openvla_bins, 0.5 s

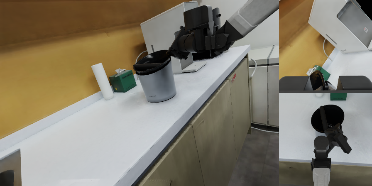R 127 -171 584, -16 -32 93, 85 44 30, 10. Camera 245, -29 -90 -31

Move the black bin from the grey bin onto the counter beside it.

128 129 128 127 128 126 0
